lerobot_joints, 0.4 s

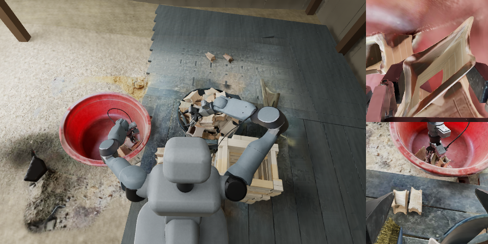R joints -126 -56 69 90 82 8 -41, 490 11 468, -1 77 -64, 100 6 6, 95. L joints 12 -51 49 -34 -16 19 52, 520 420 52, 5 -11 -99, -84 -54 2, 60. Camera -194 23 1618, 50 -1 -86, 1 -100 2
{"right_j1.pos": -126.2, "right_j2.pos": -56.4, "right_j3.pos": 69.3, "right_j4.pos": 90.4, "right_j5.pos": 82.3, "right_j6.pos": 8.3, "right_j7.pos": -41.4, "right_grip.pos": 93, "left_j1.pos": 12.1, "left_j2.pos": -51.3, "left_j3.pos": 49.0, "left_j4.pos": -34.4, "left_j5.pos": -16.1, "left_j6.pos": 18.6, "left_j7.pos": 52.2, "left_grip.pos": 59}

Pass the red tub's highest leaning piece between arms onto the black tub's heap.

{"right_j1.pos": -126.2, "right_j2.pos": -56.4, "right_j3.pos": 69.3, "right_j4.pos": 90.4, "right_j5.pos": 82.3, "right_j6.pos": 8.3, "right_j7.pos": -41.4, "right_grip.pos": 93, "left_j1.pos": 7.3, "left_j2.pos": -40.6, "left_j3.pos": 48.0, "left_j4.pos": -51.4, "left_j5.pos": -16.9, "left_j6.pos": 24.3, "left_j7.pos": 57.0, "left_grip.pos": 35}
